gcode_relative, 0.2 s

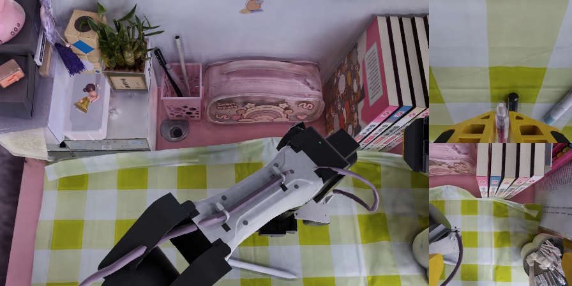R 274 -270 305, 44 3 -90, 1 -100 -3, 94. L 249 -49 49, -2 22 -97, -100 -4 1, 8. Camera 61 31 813, 39 -1 -92, -2 -100 0

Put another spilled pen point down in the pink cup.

T2 G91 G1 X0.5 Y-0.2 Z2.0 A-0.1 B-0.3 C-0.1 S0.0
